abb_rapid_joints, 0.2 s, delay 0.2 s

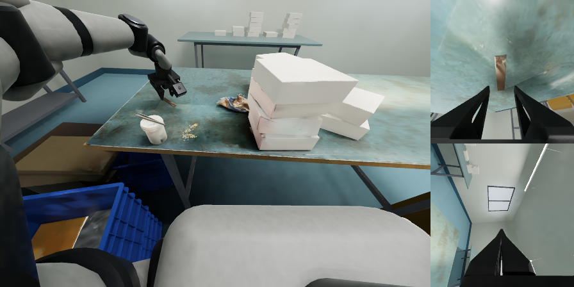R joints -79 72 -38 -97 -19 39 -18, 590 -445 474, 87 -44 23, -17 16 97, 0. L joints -89 39 -75 -61 -16 -27 -73, 605 270 32, 20 21 -96, -73 69 -1, 45. Torso joints 320. Base. Camera 64 62 304, 69 -1 -73, 0 -100 2
T_ROB_R: MoveAbsJ [-79.1,72.1,-38.2,-97.1,-18.5,39.4,-18.1], vmax, fine, tool0;
T_ROB_R: g_MoveTo 0.0;
T_ROB_L: MoveAbsJ [-88.7,39.4,-74.7,-60.9,-15.7,-27.4,-72.6], vmax, fine, tool0;
T_ROB_L: g_MoveTo 45.5;
Set_torso [320.0];
Set_base [0.0,0.0,0.0];

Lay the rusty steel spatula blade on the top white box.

T_ROB_L: MoveAbsJ [-87.8,39.2,-75.4,-61.5,-16.3,-26.4,-71.4], vmax, fine, tool0;
T_ROB_L: g_MoveTo 45.7;
